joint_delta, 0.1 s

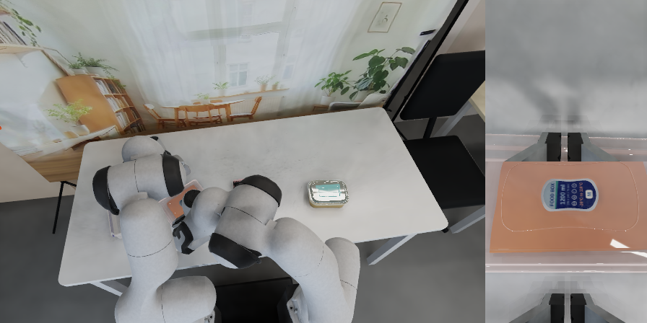R joints 64 37 -11 -129 27 176 43, 372 193 22, 18 12 -98, 52 -85 -1, 5. L joints 4 36 4 -118 -11 139 30, 525 293 24, -23 -12 -97, 53 -85 -2, 5. Camera -131 20 1182, 55 -4 -83, -10 -99 -2

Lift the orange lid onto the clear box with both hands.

R500521501513501520496501 L503519495515494514508501
